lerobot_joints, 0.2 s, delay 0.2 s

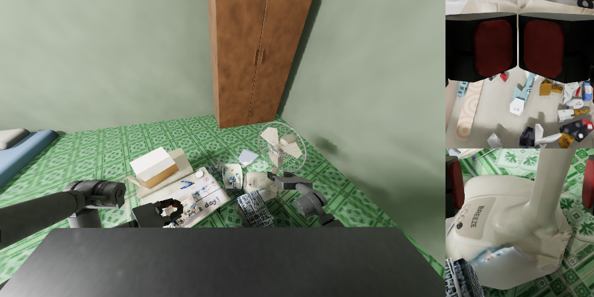R joints 102 -91 74 76 -16 -43 -155, 693 -421 154, 73 -2 -68, -1 -100 2, 106. L joints -135 -83 95 71 42 -77 12, 485 305 85, 56 -57 -60, -71 -70 -1, 2. Torso joints 309. Base. Camera 134 -1 995, 71 1 -70, 0 -100 -1
{"right_j1.pos": 101.6, "right_j2.pos": -90.8, "right_j3.pos": 73.6, "right_j4.pos": 75.9, "right_j5.pos": -16.3, "right_j6.pos": -43.1, "right_j7.pos": -155.5, "right_grip.pos": 100, "left_j1.pos": -134.8, "left_j2.pos": -83.4, "left_j3.pos": 94.9, "left_j4.pos": 71.0, "left_j5.pos": 42.2, "left_j6.pos": -77.3, "left_j7.pos": 11.6, "left_grip.pos": 2, "t1.pos": 309.2, "forward.pos": 0.0, "left.pos": 0.0, "turn_left.pos": 0.0}

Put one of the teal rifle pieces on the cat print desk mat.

{"right_j1.pos": 101.6, "right_j2.pos": -90.8, "right_j3.pos": 73.6, "right_j4.pos": 75.9, "right_j5.pos": -16.3, "right_j6.pos": -43.1, "right_j7.pos": -155.5, "right_grip.pos": 100, "left_j1.pos": -126.9, "left_j2.pos": -80.6, "left_j3.pos": 94.1, "left_j4.pos": 61.5, "left_j5.pos": 44.8, "left_j6.pos": -80.3, "left_j7.pos": 9.3, "left_grip.pos": 2, "t1.pos": 309.2, "forward.pos": 0.0, "left.pos": 0.0, "turn_left.pos": 0.0}
